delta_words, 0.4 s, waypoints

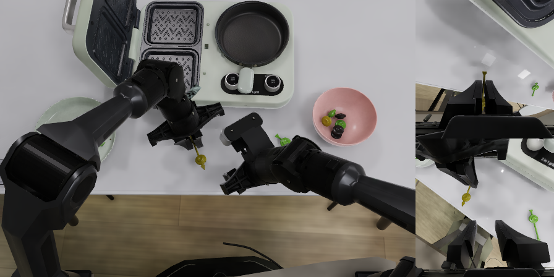R 33 784 218, -33 91 23, 81 15 56, 35. L -63 808 284, 20 96 -19, 92 -12 38, 2. Camera 857, -4 94 34, 100 4 0

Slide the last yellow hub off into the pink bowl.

R left 27 up 7 away 3 tipaway 7 ccw 7 tipright 1 open 1 L left 3 up 4 near 9 tipnear 6 ccw 14 tipleft 1 close 2
